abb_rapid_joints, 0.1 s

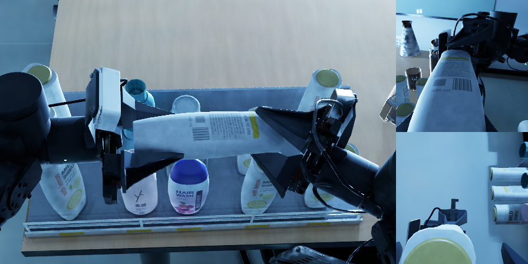R joints 10 69 49 24 -48 93, 335 -106 329, 51 86 1, -1 2 -100, 80. L joints -23 89 72 12 63 5, 323 8 342, 9 -100 -2, -100 -9 2, 51. Camera 5 1 872, 52 -4 -85, -1 -100 4
T_ROB_R: MoveAbsJ [10.4,68.9,48.5,24.3,-47.8,92.6], vmax, fine, tool0;
T_ROB_R: g_MoveTo 79.6;
T_ROB_L: MoveAbsJ [-23.2,89.0,71.9,12.1,62.9,4.7], vmax, fine, tool0;
T_ROB_L: g_MoveTo 50.9;

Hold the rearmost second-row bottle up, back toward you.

T_ROB_R: MoveAbsJ [11.0,67.5,46.9,24.7,-45.3,92.5], vmax, fine, tool0;
T_ROB_R: g_MoveTo 79.8;
T_ROB_L: MoveAbsJ [-22.9,89.9,72.5,12.9,63.3,-30.4], vmax, fine, tool0;
T_ROB_L: g_MoveTo 10.6;
